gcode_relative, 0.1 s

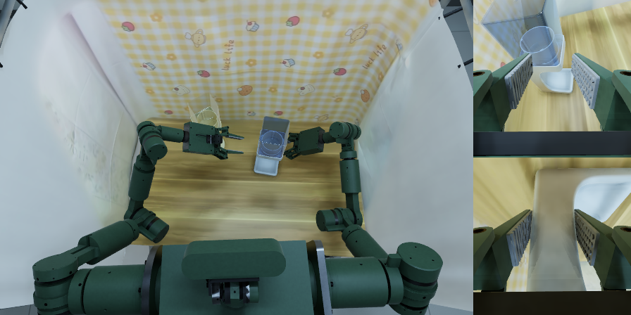R 528 -201 70, 14 65 -75, -98 22 0, 43. L 454 -23 296, 10 -78 -62, -97 6 -24, 44. Camera 30 -4 1302, 35 -1 -94, -3 -100 0

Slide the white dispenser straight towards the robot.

T1 G91 G1 X-2.2 Y0.3 Z-0.4 A0.3 B0.0 C0.4 S38.1
T2 G91 G1 X1.4 Y-3.5 Z-3.8 A0.0 B0.0 C0.0 S44.9
